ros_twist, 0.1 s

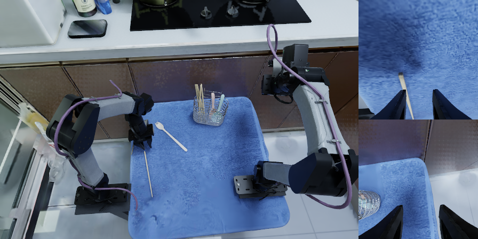R 298 -350 254, 58 -8 -81, -13 -99 0, 35. L 184 138 42, -32 -17 -93, 16 -98 12, 25. Camera -186 10 840, 53 -2 -85, -6 -100 -1

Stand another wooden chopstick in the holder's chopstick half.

right_twist: {linear: {x: 0.000, y: 0.000, z: 0.000}, angular: {x: 0.00, y: 0.00, z: 0.00}}
right_gripper: {position: 0.035}
left_twist: {linear: {x: 0.000, y: 0.000, z: 0.000}, angular: {x: 0.00, y: 0.00, z: 0.00}}
left_gripper: {position: 0.026}
